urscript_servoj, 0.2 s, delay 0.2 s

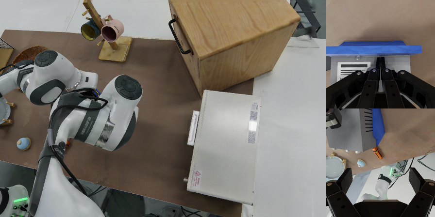R joints 20 -21 -12 -135 38 108 39, 390 -158 243, -14 62 -77, -70 -61 -36, 87. L joints -57 26 19 -90 -11 114 2, 524 -49 106, -1 0 -100, -57 -82 1, 4. Camera 254 -572 924, 31 24 -92, 20 -96 -18
servoj([0.3565, -0.3653, -0.2038, -2.3546, 0.6627, 1.8813, 0.6870]) # right
rq_move(0) # right
servoj([-1.0009, 0.4497, 0.3399, -1.5681, -0.1994, 1.9874, 0.0344]) # left
rq_move(243) # left

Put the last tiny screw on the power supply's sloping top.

servoj([-0.9877, 0.4349, 0.3287, -1.5784, -0.1822, 2.0017, 0.0261]) # left
rq_move(254) # left
